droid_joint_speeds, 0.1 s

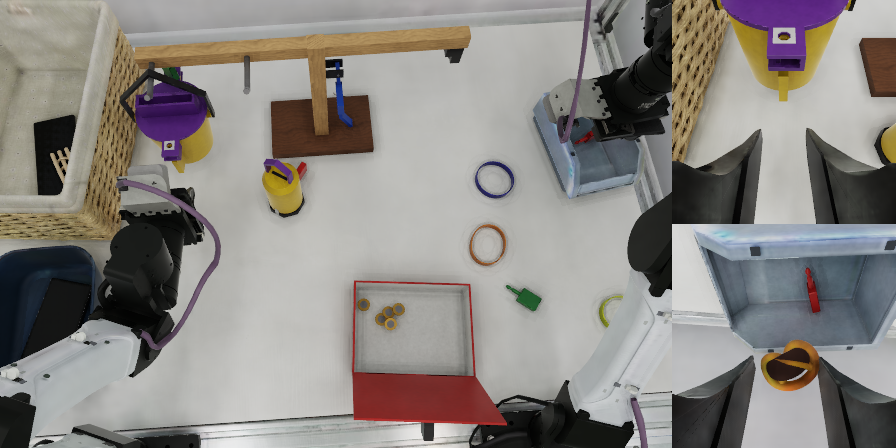R joints -17 131 127 -82 -1 -114, 447 -466 131, 7 -1 -100, 99 16 6, 47. L joints -21 86 23 50 -21 -6, 376 224 114, 97 1 -24, 1 -100 1, 32. Camera 68 -4 811, 33 -1 -94, -7 -100 -1

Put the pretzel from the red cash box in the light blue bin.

[-0.01, -0.02, -0.02, 0.03, -0.01, -0.01, 0.54, 0.00, 0.00, 0.00, 0.00, 0.00, 0.00, 0.60]
